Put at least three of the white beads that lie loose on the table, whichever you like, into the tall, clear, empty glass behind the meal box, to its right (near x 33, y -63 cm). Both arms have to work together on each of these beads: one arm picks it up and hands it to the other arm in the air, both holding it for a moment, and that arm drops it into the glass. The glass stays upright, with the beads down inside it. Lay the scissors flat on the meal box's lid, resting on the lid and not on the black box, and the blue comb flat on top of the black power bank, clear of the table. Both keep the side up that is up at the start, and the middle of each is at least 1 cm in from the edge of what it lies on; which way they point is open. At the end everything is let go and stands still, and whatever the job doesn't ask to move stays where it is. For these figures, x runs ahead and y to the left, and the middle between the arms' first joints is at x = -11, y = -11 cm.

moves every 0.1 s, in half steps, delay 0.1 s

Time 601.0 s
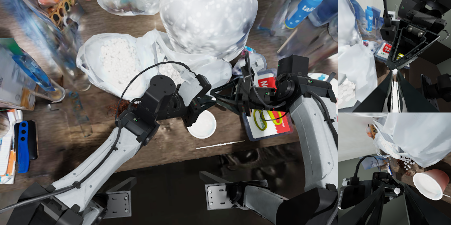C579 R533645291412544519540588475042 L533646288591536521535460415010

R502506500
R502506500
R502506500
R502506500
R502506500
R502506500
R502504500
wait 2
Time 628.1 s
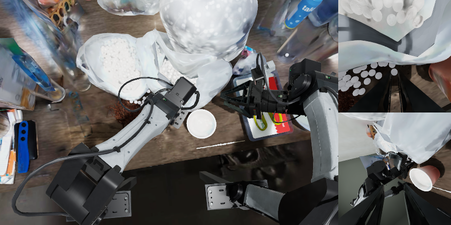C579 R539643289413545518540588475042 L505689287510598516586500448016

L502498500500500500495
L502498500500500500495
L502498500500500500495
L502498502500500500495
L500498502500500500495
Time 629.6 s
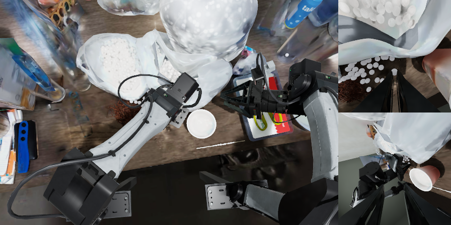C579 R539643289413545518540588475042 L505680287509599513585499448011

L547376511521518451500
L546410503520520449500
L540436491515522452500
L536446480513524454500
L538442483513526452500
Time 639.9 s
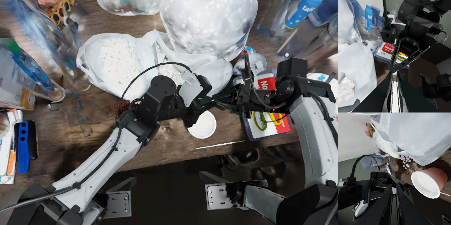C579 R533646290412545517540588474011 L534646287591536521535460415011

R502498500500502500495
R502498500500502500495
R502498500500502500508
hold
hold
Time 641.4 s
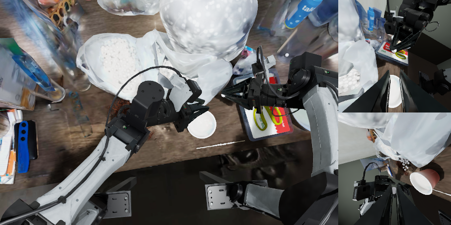C579 R542642295415548521543587475011 L526646284589539524539460417022

R582492542515508462500 L474516507478462518500
R590494539514508458500 L476512510478458518500
R593494536510510457500 L477504514480456519500
R597496537510510457500 L472506517478454518500
R597496537510510455500 L474502521480454519500
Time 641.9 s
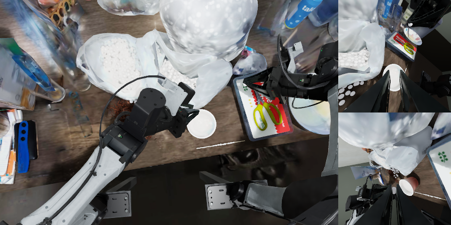C579 R556640301429563531559577477011 L520650283577555533560455434022

R596496540510510455500 L472500521481454517500
R593496544510510457500 L474500520483454517500
R594498550510512457500 L472508519480454519500
R592500550508514459500 L474516518480454521500
R590500552508514459500 L474518520480454521500
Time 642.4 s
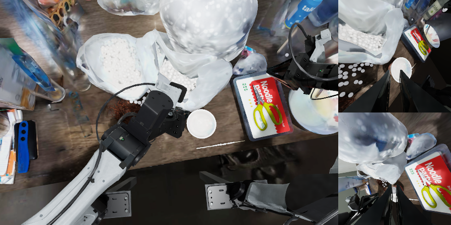C579 R573639308450576541575561477011 L513655282558572539581457460022

R592498554508516459500 L472524519479454523500
R589500559506516458500 L470528517478452522500
R588500561506516458500 L471526515478452522500
R583502567506516458500 L470524517479452523500
R578504570506514458500 L470524519479452523500
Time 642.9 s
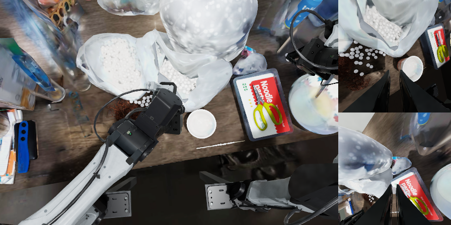C579 R589639321477583551587540473011 L505660282532587536595469492022

R576504571506514458500 L470524519479452523500
R571506575505514460500 L470524519481454523500
R569504574505514460500 L470524519482454521500
R569504574506514458500 L468524516484454521500
R572502573506514456500 L471530515484456521500
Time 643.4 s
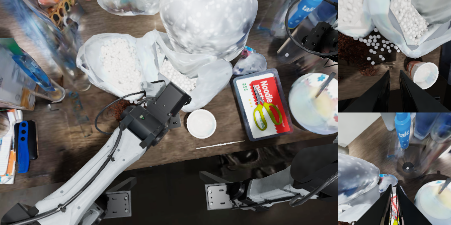C579 R601641333499583556592522469011 L499664281512596527597483518022

R572502571506514456500 L470536517484458521500
R565500555505512464500 L475552514488466518500
R551498540502510470500 L482562511493476515500
R538494527500506478500 L484556507496484511500
R524490523501504484500 L482562499493488513500
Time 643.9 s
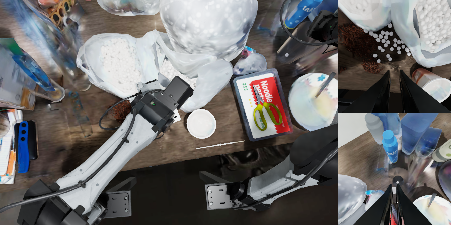C579 R611643343520579558592505462011 L495670282499598519593493537022

R515490519502500488500 L481564494493492513500
R511492518502500490500 L483562495496494511500
R509494518501498492500 L483554495496494511500
R506502513499500494500 L487544493496496511500
R506506511 L489536494496496511500
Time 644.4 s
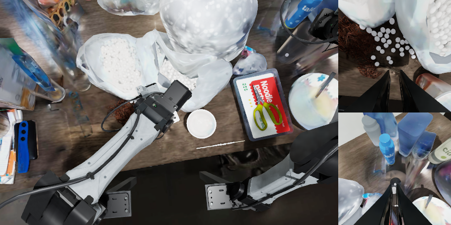C579 R613642344523578558592502461011 L495677282498598519592494539022

R504512509497500495500 L491534494496498511500
R503518507 L491532494496498511500
R501522504494500499500 L489532494496496511500
R500526502494500501509 L489530494496496511500
R499526504494500499500 L489530494496496509500
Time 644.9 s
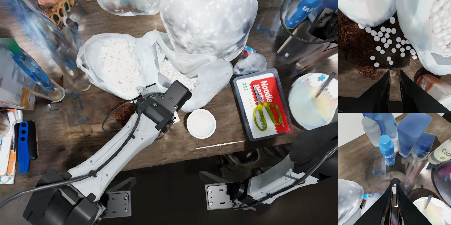C579 R613642344524578558592502460011 L495678282498598518592495539022

R499526504494500499500 L489528494496498509500
R501522504 L489528494496498509500
R501520504 L491526496496498509500
R501520504 L491526496496498509500
R501518506 L491526496496498509500
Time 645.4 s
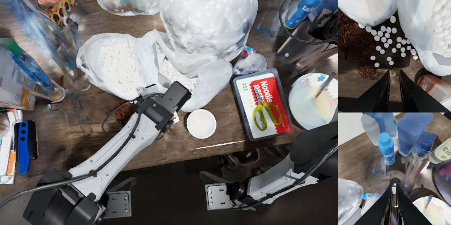C579 R613643344523578558592502460011 L494678282498598518592495539022

R501516506 L491526496496498509500
R501516506 L491526496496498509500
R501516506 L493522497498498510500
R501516506 L494512497499498506500
R501516506 L498504498
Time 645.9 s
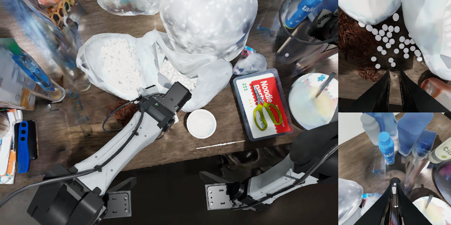C579 R613643344523578558592502460011 L493681282494598517592499540022

R501516506
R501514506
R503510505
R504502503
R504496503
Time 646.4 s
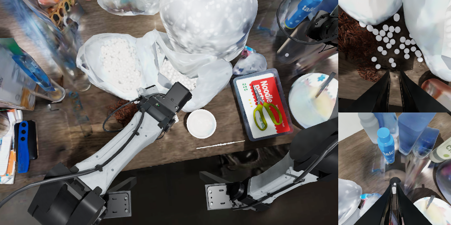C579 R613646344523579556592501460011 L493681282494598517592499540022

R504496503
R502496502
R502496502
R502496502
R502496502
R502496502
R502496502
R502496502
R502494502 L498506502
R500492500502500498500 L495510503
R502506500 L493524505
R502518500504500499500 L493532507
R499526494 L493526505
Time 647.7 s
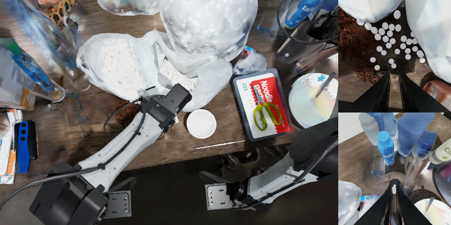C579 R614646346525578558592501460011 L493684281494598517592499540022

R496526489 L493520503
R498516491 L497514506
R498516491 L497514506
R498512491 L495512505
R498510491498500502515 L495506505
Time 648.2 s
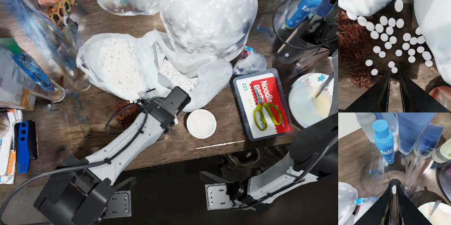C579 R614652346525578557592501460011 L493688281493598516592500540022

R497510493496500501516 L497502506
R499510494496500501508 L497502507
R499510494 L499500506
R499510494 L501500504
R497510493 L502500502
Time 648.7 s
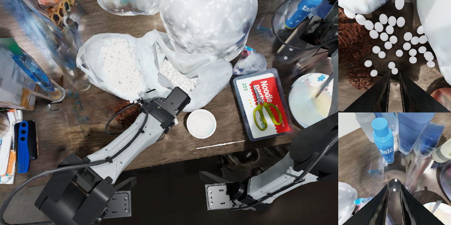C579 R614652346525578557592500460026 L493689281493598516592500540022

R497510493 L502498502
R499510494 L501498504
R497510493 L501498504
R497508493 L501498504
R497510493 L501498504
R497510493 L501498504
R497508493 L501498504
R497510493 L501498504
R497510493 L501498504
R497510493
R497510493
R497510493
R497510493
R499508494
R499506496
hold
